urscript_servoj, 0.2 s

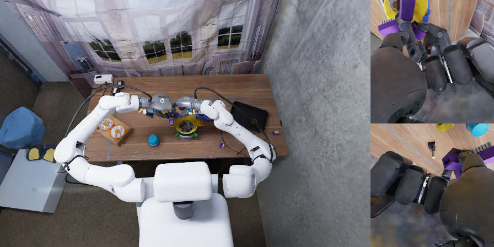R joints -26 -47 -33 -134 -19 -20 52, 456 28 310, -11 30 -95, -91 -42 -3, 18, tips -47 -153 229, -47 -180 231, -17 -148 130, 6 -146 128, 25 -145 122. L joints -11 72 61 -116 18 -45 -18, 438 63 352, 29 -11 -95, 43 -87 23, 16, tips -75 152 217, -77 178 218, -37 148 124, -17 150 123, 3 155 118. Camera -130 -5 1335, 46 -2 -89, -5 -100 -1
servoj([-0.4537, -0.8147, -0.5714, -2.3423, -0.3309, -0.3456, 0.9135]) # right
rq_move(207) # right
set_thumb([-0.047, -0.153, 0.229]) # right
set_index([-0.047, -0.180, 0.231]) # right
set_middle([-0.017, -0.148, 0.130]) # right
set_ring([0.006, -0.146, 0.128]) # right
set_little([0.025, -0.145, 0.122]) # right
servoj([-0.1877, 1.2651, 1.0722, -2.0253, 0.3224, -0.7777, -0.3202]) # left
rq_move(211) # left
set_thumb([-0.075, 0.152, 0.217]) # left
set_index([-0.077, 0.178, 0.218]) # left
set_middle([-0.037, 0.148, 0.124]) # left
set_ring([-0.017, 0.150, 0.123]) # left
set_little([0.003, 0.155, 0.118]) # left

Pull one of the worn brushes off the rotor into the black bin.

servoj([-0.4595, -0.8320, -0.5504, -2.3263, -0.3091, -0.3183, 0.9095]) # right
rq_move(255) # right
servoj([-0.1888, 1.2651, 1.0724, -2.0260, 0.3218, -0.7778, -0.3187]) # left
rq_move(255) # left
set_index([-0.076, 0.177, 0.217]) # left
